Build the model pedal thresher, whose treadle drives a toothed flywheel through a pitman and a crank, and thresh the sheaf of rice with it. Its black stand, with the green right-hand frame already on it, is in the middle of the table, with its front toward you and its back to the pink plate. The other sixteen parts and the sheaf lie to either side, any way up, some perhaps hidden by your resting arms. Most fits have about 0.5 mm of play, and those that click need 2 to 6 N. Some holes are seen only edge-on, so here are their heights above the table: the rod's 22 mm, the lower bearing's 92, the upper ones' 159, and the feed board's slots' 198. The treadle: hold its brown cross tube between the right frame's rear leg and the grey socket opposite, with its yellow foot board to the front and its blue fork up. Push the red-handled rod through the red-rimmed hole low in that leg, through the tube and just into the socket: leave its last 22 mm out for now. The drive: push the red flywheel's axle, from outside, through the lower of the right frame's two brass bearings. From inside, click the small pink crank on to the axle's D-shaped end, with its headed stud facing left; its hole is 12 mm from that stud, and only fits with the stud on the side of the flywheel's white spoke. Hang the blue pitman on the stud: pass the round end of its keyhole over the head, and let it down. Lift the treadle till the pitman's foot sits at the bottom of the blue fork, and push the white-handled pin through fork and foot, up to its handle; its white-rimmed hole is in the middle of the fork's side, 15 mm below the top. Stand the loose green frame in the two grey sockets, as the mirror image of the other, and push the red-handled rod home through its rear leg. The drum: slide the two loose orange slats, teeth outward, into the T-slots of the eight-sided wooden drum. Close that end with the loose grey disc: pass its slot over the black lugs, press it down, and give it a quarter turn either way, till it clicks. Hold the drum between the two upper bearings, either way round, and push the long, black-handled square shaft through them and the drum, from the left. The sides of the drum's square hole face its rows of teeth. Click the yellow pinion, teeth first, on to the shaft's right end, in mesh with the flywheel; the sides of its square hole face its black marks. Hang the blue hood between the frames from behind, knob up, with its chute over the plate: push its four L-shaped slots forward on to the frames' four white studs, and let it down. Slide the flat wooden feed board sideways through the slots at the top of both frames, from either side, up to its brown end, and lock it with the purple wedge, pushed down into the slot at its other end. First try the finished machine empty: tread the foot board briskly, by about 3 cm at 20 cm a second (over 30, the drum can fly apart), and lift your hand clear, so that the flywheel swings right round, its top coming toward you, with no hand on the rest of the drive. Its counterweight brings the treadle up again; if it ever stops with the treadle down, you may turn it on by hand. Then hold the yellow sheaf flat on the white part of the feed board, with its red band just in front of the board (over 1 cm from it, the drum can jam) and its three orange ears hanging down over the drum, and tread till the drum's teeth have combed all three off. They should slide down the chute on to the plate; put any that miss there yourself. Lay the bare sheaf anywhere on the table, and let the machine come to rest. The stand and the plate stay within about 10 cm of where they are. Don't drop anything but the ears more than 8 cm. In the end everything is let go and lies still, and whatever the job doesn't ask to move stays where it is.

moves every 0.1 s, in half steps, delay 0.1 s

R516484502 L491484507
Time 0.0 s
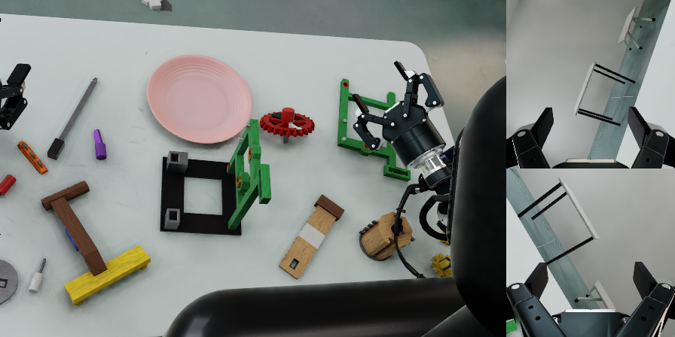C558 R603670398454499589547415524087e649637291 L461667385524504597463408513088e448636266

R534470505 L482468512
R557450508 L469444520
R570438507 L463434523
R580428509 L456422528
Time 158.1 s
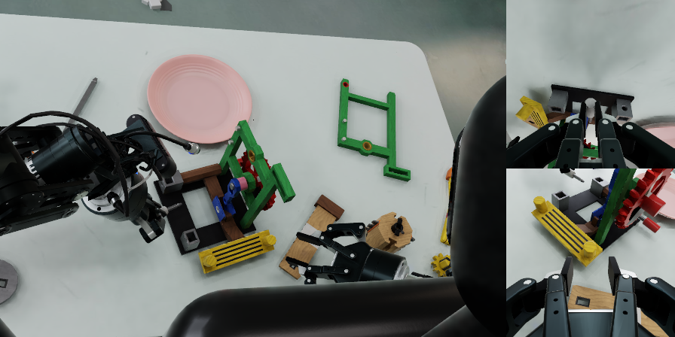C558 R572696324427554543538479590040e658614301 L520700336547586517548491413012e449608293

Re508506485 L534492503500516498490
Re511508481 L522494505502510498490
R504502501 L520496505
R504502501 L515498506
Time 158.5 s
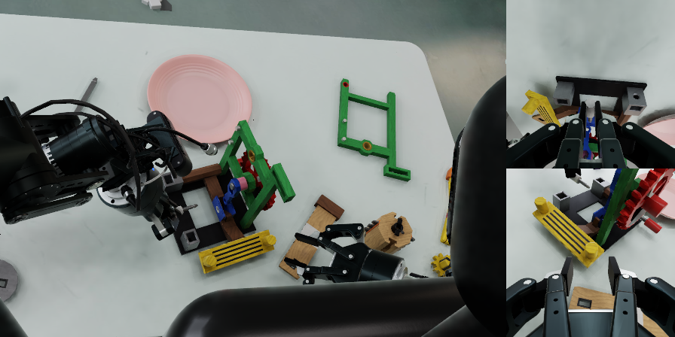C558 R571696324427554543538479590040e658615299 L525700337549586514541491409012e452608296

L517498506
L517498508
L517496506500502500490
Re509506481 L517496506
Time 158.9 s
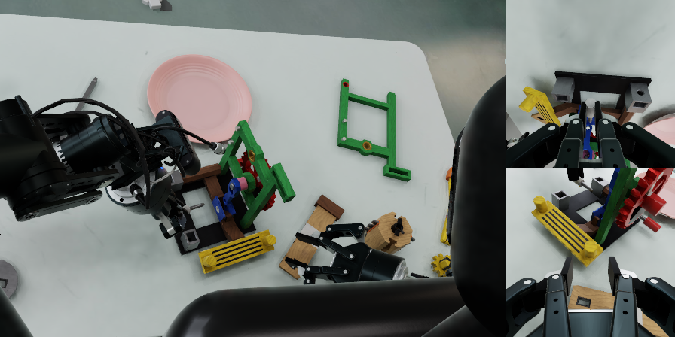C558 R572696325427553543538479590040e659615298 L527700338549586513541491409012e454609298

Re509508481 L511496506
L506498503
L504498503
L504498501
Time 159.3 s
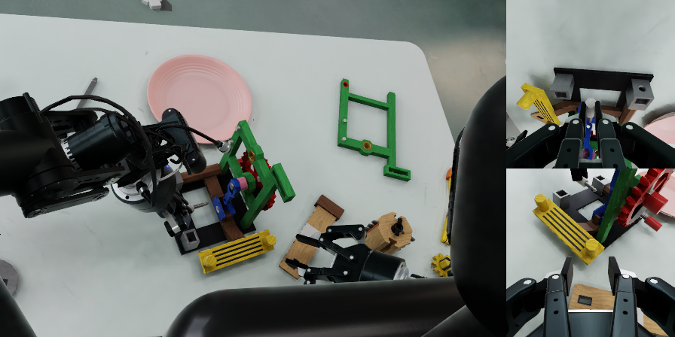C558 R572696324427554543538479590040e660615297 L529700338549586513540490409012e455609298

L504498501
hold
hold
hold
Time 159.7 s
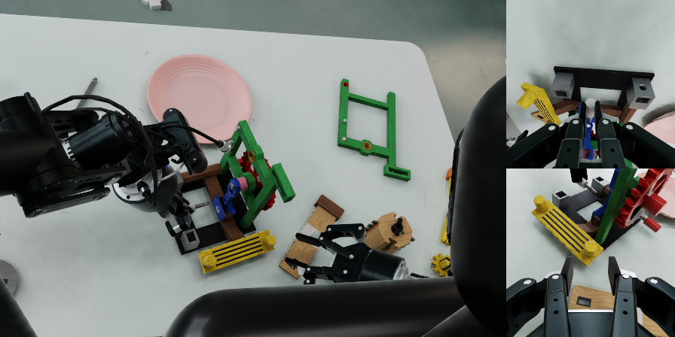C558 R572696325427553543538479590040e660616297 L529699338550586513540491409012e455609298

hold
hold
R489508507
R478516513
R479512509
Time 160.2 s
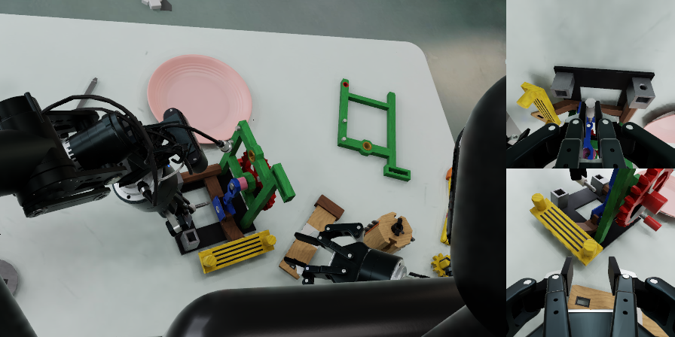C558 R570698326428554543538478590040e659617297 L529699338550586513540491409012e455609298

R481508507
R483510508
R481508509e493520495
R485508508e495520491
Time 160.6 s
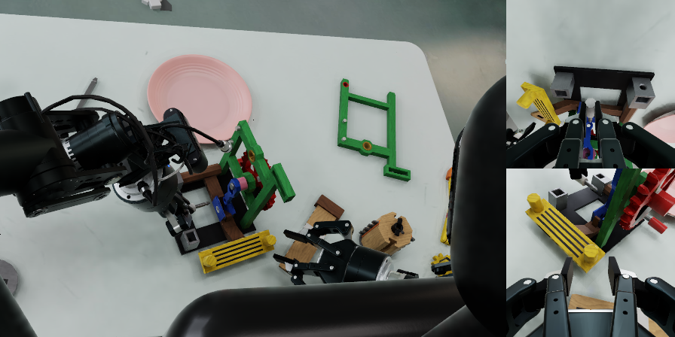C558 R567699328428554543537478590040e657620298 L529699338550586513540491409012e455609298

R490506503
R490506503
R487506504
R487506506
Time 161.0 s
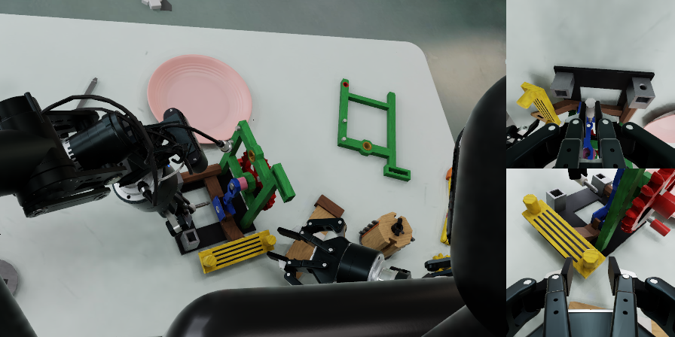C558 R565701329428554543538478590040e656622298 L529699338550586513540491409012e455609298

R489504505
R494500501502500502466
R498498500500500502466
R498498500500500502478
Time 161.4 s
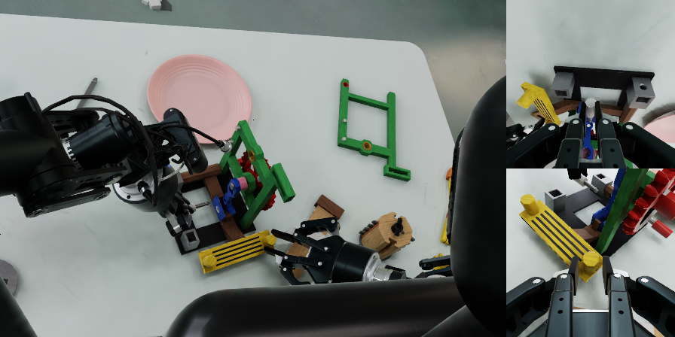C558 R564702329427553543538478590016e655624298 L529699338550586513540491409012e455609298

R498500500500500500490
R498498500500500500490
R498498500500500500490
hold
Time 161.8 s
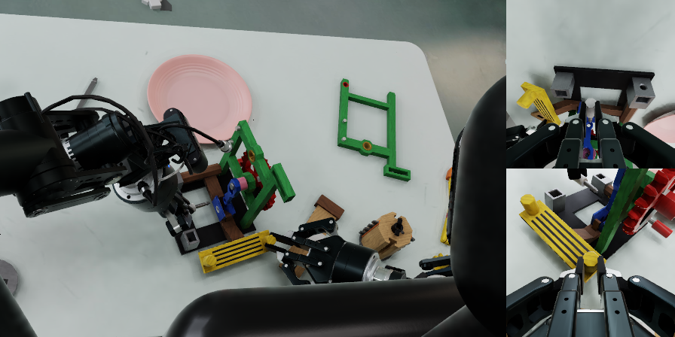C558 R564702329427553543538478590016e655623298 L529699338550586513540491409012e455609298

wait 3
R498492502496500499490
R498486502490500497490
R497482504488500496490
R497480504488500496490
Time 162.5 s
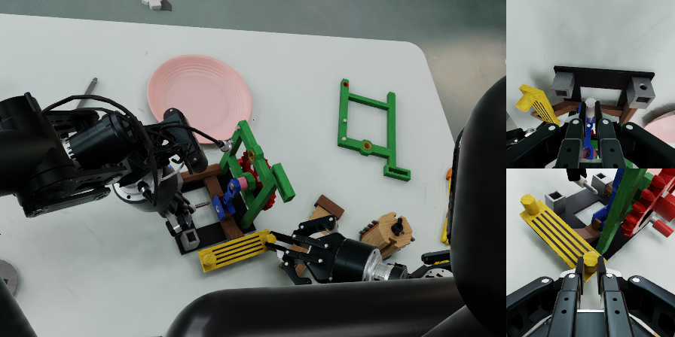C558 R564700329429557540538483591016e656621299 L529699338550586513540491409012e455609298

R497480504489500494490
R499480506491498495490
R499482506491498495490
R497480506488500496490
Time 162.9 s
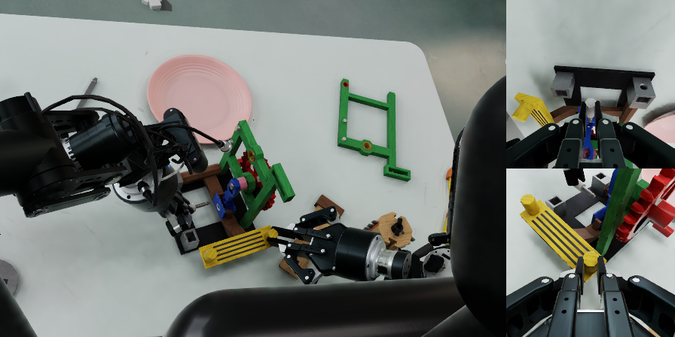C558 R564696330431563535537489592016e656616301 L529699338550586513540491409012e455609298

R497480506488500496490
R497482506491500495490
R497482508491500495490
R497480508488500496490
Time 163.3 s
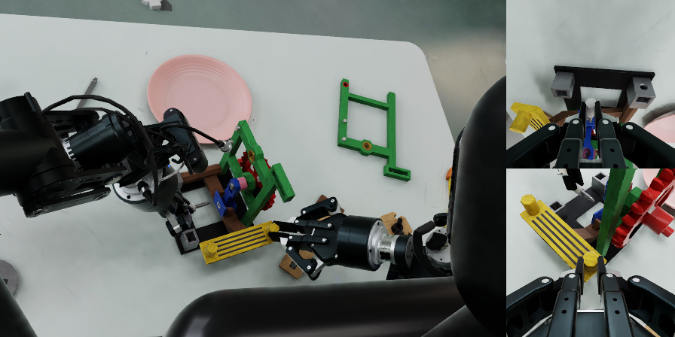C558 R563693331433568530537496593016e657612303 L529699338550586513540491409012e455609298

R497480508488500496490
R497482508491498495490
R497482510491498495490
R495482509489500494490
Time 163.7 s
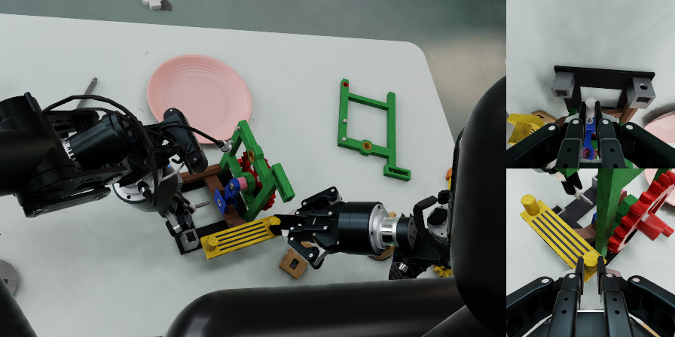C558 R563690332436573523537502593016e656609305 L529699338550586513540491409012e455609298

R495482509490500497490
R495484509490500497490
R497490506494500497490
R499496504
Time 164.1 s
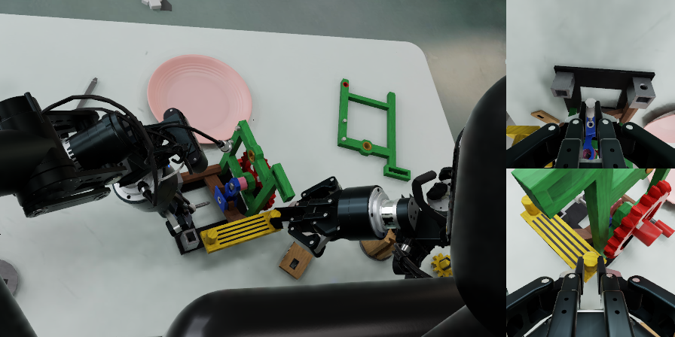C558 R562687333438576519537508593016e655607307 L529699338550586513540491409012e455609298

hold
hold
hold
L507500505502502498490
L513500508
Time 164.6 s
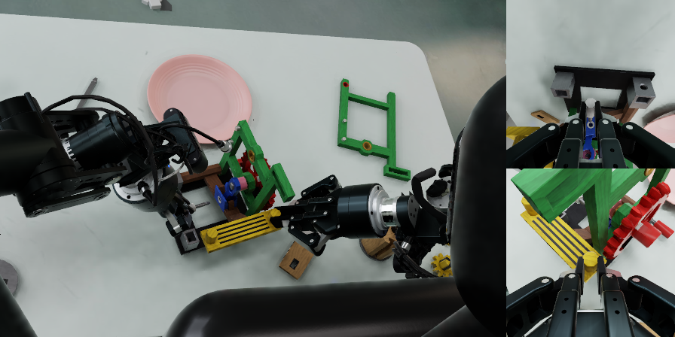C558 R562687333438576518537507593016e655606307 L530699338550586513540491409012e456609299

L509500505
L509500505500502500490
L509500507
L507500505
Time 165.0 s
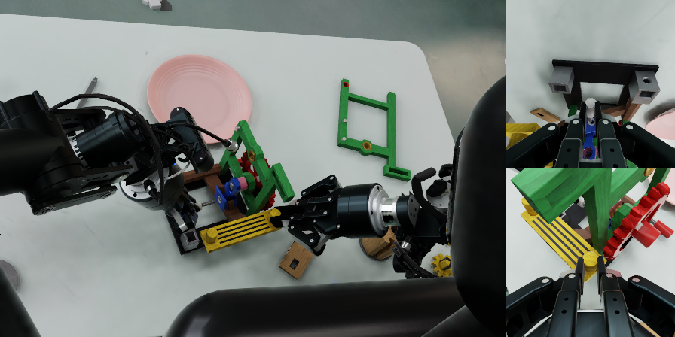C558 R562687333438576518537508593016e655606307 L532699339550585513539491408012e457610300

L505500505
L505500505
L507500505
L509500505
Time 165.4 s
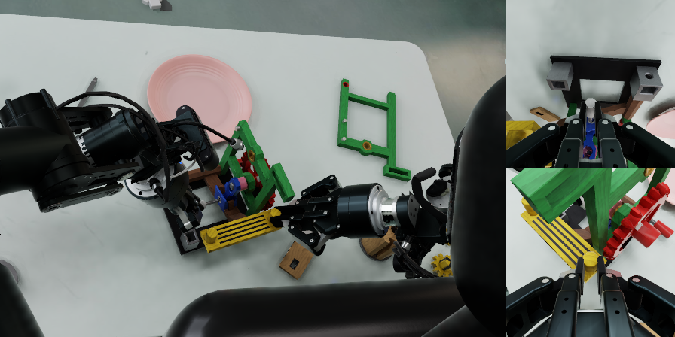C558 R562687333438576518537508593016e655606307 L533699340550586513539491408012e459610300

L507500505
L506498503
hold
hold
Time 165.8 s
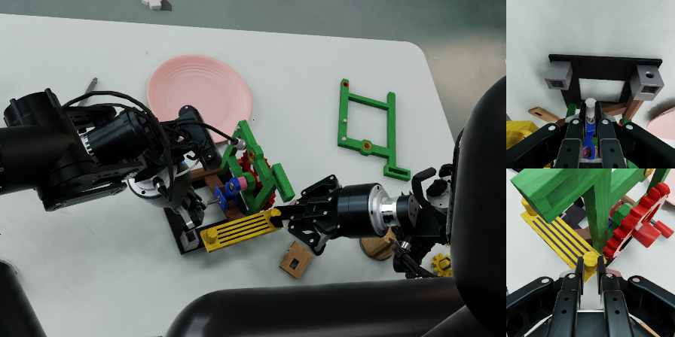C558 R562687333438576518537507593016e655606307 L534699340550586513539491408012e460610301

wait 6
L506498503
L510498503
L512500504
L512500504
L510500503
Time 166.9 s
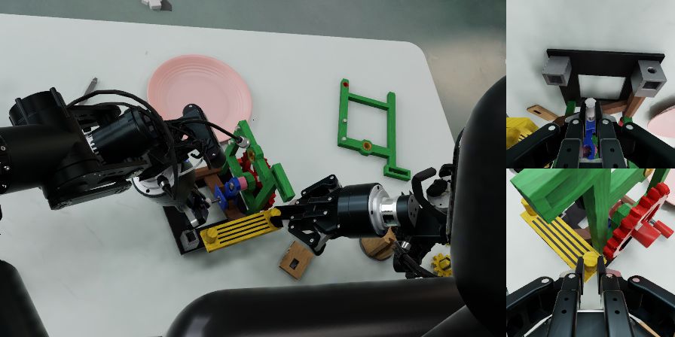C558 R562687333438576519537507593016e655606307 L536699341550585513539491408012e461611302

L508500503
L510500503
L512500504
L512500504
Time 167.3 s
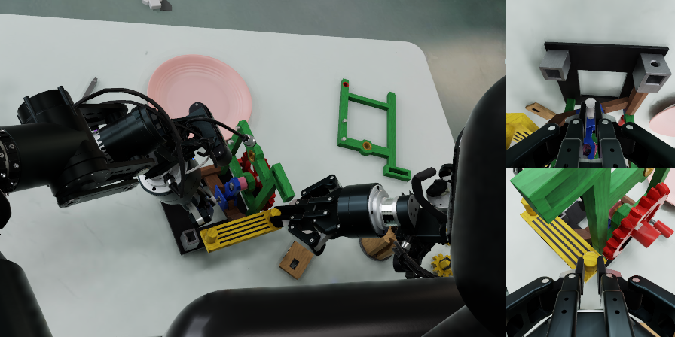C558 R562687333438576519537507593016e655606307 L538699342550585513539491408012e462611302

L512500504
L506500503
hold
hold
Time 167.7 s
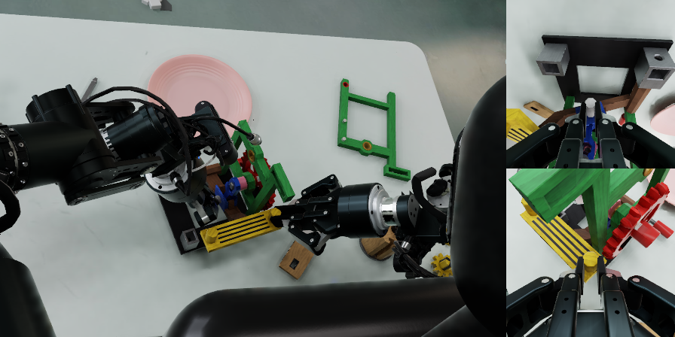C558 R562687333438576519537507593016e655606307 L539699343550585513539491408012e464611303

hold
L500500498500500500518
L500500498500500500518
L500502498500500502514
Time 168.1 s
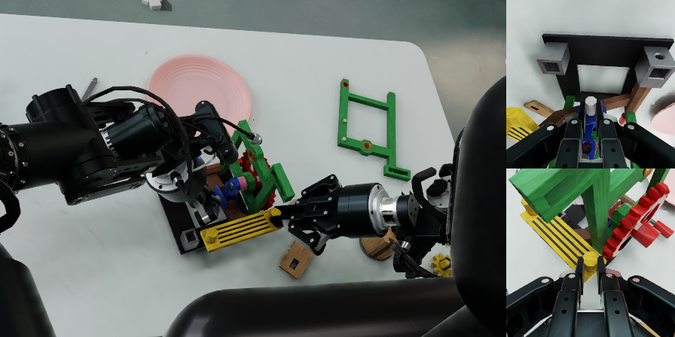C558 R562687333438576519537507593016e655606307 L540699343551585513538491408026e464611303

L494504499
L496504499
L496504499
L496502499
L486484498
L476464495
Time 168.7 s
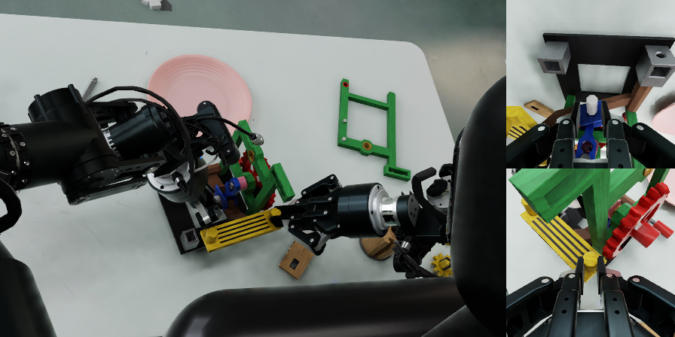C558 R562687333438576519537507593016e655606307 L539698342550586513539491408028e463610303

L474454497
L474454497
L484472498
L496488501
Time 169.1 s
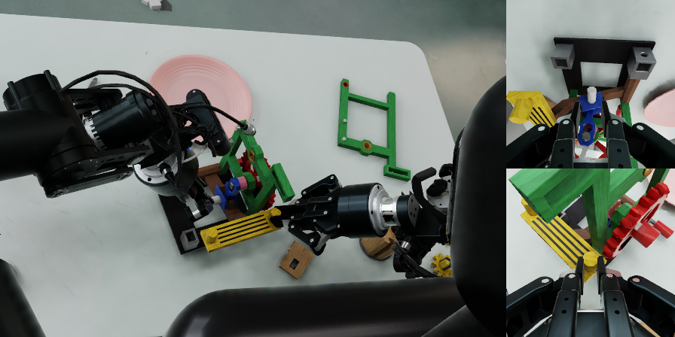C558 R562687333438576519537507593016e655606307 L534691342550586513539492408028e458605301

hold
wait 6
R500502498502500502490
R501506496506500503490
R503508496506500503490
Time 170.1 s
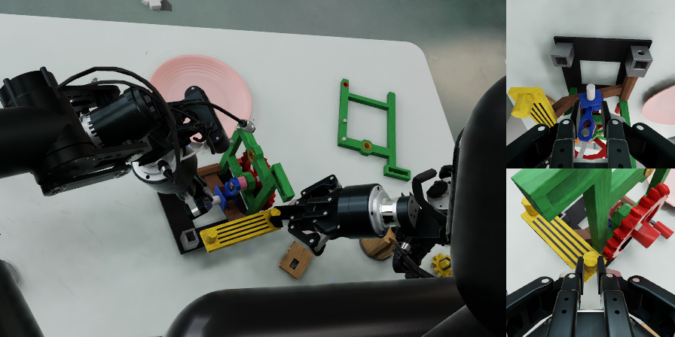C558 R562687333437575520537506593016e655607306 L534690342550586513539491408028e458605301

R503508496506500503490
R503506496504500501518
R502504498502500500518
R502502498500500500514
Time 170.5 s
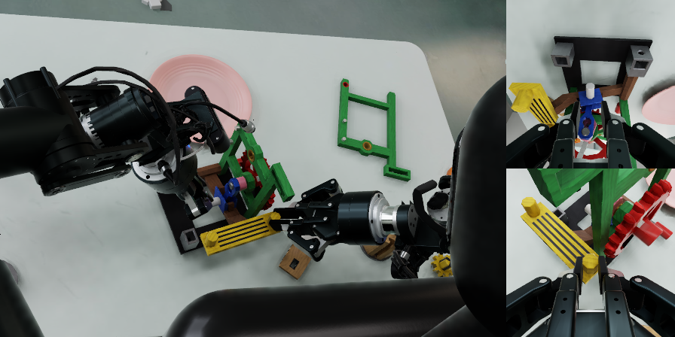C558 R562688333436574522536504593030e656608306 L534690342550586513539491408028e458605301

hold
hold
hold
hold
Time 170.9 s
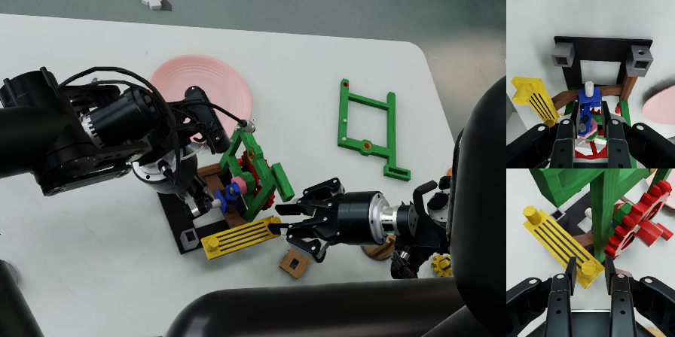C558 R562688333436574522537504593033e656607305 L534690342550586513539491408028e458605301

R515486496
R528470490
R534460490
R533460492
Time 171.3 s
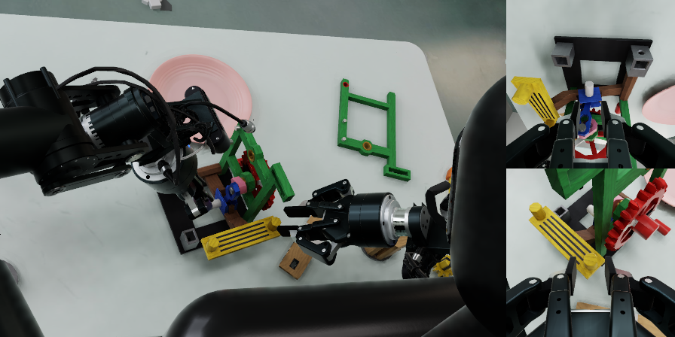C558 R567684331436574521536504593033e659604302 L534690342550586513539491408028e458605301

R520476499
R508490501
hold
hold
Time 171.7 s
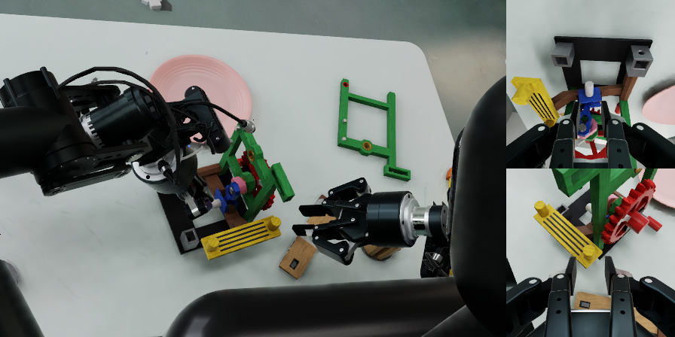C558 R569681330437574522537504593033e662600300 L534690342550586513539491408028e458605301

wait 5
R506506503504494497505
R513514506507488491505
R524520513512482485500
R528520516517476482500
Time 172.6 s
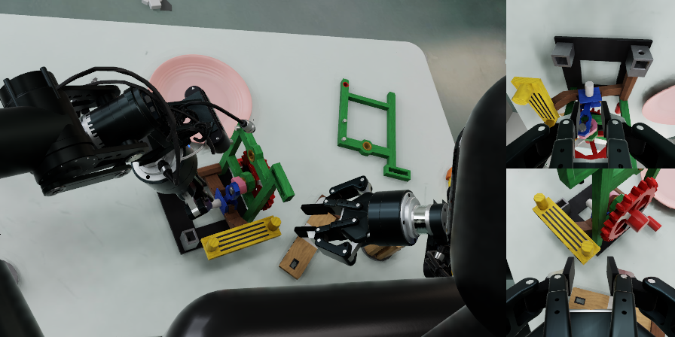C558 R571682331439576521528497596037e661599300 L534690342550586513539491408028e458605301

R533520523521474481500
R533516527521474481500
R534512531521474481500
R534512533521474481500
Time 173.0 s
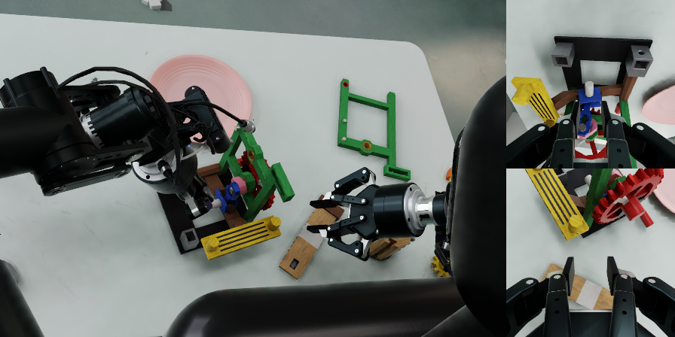C558 R578686336446582521507480598037e661597301 L534690342550586513539491408028e458605301

R536510535521474481500
R536508535521474481500
R537508539521474479500
R539510540521474479500
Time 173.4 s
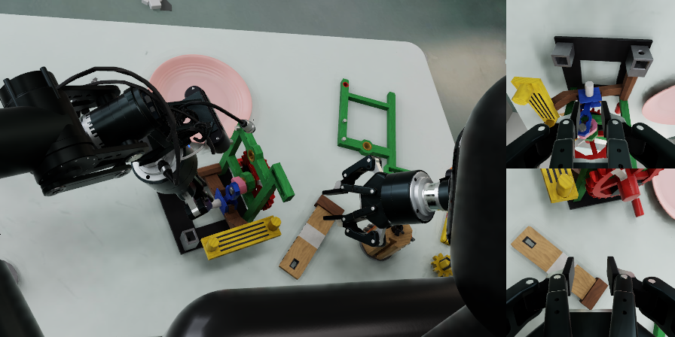C558 R586688343455586524485466593037e660595302 L534690342550586513539491408028e458605301

R541510540521474479500
R543510540519474478500
R545510542517474476500
R546510545518476474500
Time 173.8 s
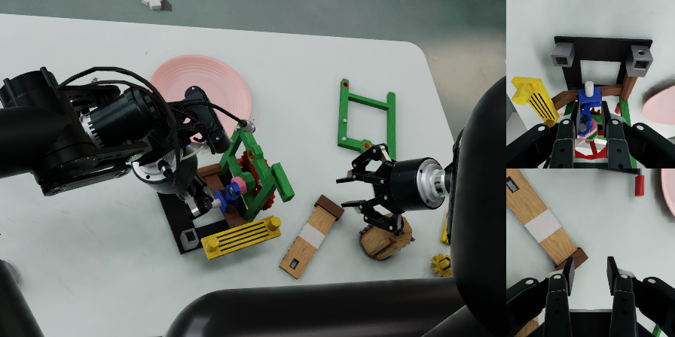C558 R595690351464589529461458582037e658593304 L534690342550586513539491408028e458605301

R548512545516476474500
R550512545516476474500
R552512547516476474500
R552512545514476474500
